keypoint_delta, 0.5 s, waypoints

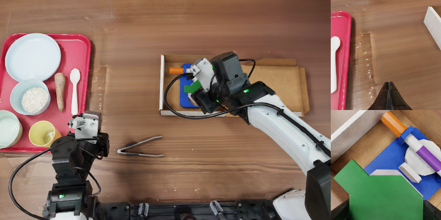R 101 793 297, -34 86 39, 73 -1 68, 63. L -189 779 200, 16 50 85, 98 0 -18, 0. Camera 905, -1 96 29, 100 1 0

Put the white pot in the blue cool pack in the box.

R514502493500494510483496498 L501500500498500501498499500
